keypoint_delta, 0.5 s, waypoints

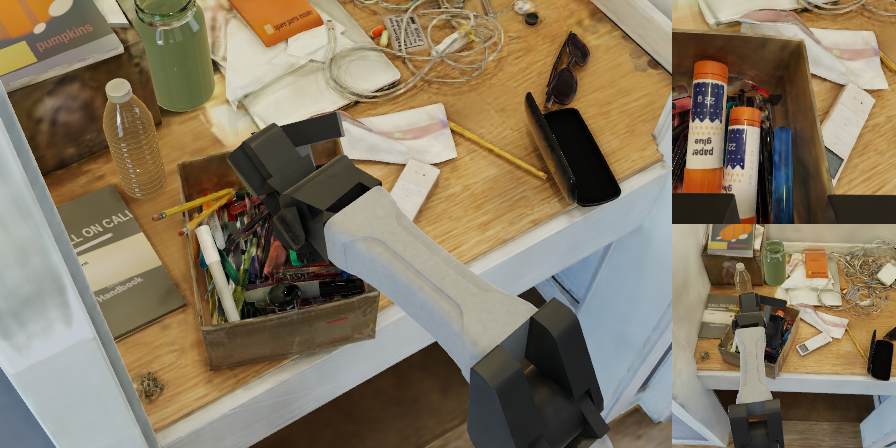R 8 867 555, 15 77 62, 96 -26 9, 13. Camera 940, 0 83 56, 100 0 0

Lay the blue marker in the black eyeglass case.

R499500501512496501486503499
